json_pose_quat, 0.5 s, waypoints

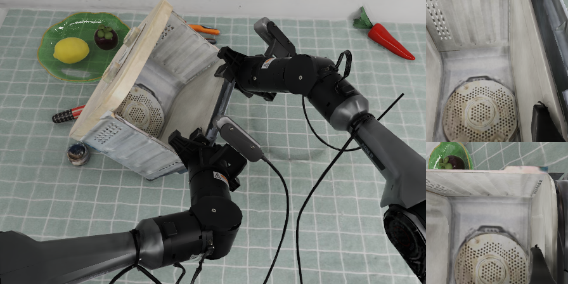R 473 17 185, 49 57 -66, -13 -70 -71, 27. L 322 54 189, 85 14 -50, -26 -72 -65, 25. Camera 4 18 759, 48 3 -87, 6 -100 0
{"right": {"position": [0.473, 0.017, 0.185], "rotation": [0.356, -0.896, 0.158, -0.211], "gripper": 0.027}, "left": {"position": [0.322, 0.054, 0.189], "rotation": [0.241, -0.817, 0.290, -0.436], "gripper": 0.025}}

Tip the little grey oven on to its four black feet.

{"right": {"position": [0.473, -0.023, 0.144], "rotation": [0.410, -0.864, 0.185, -0.226], "gripper": 0.039}, "left": {"position": [0.316, 0.007, 0.144], "rotation": [0.268, -0.800, 0.316, -0.434], "gripper": 0.042}}
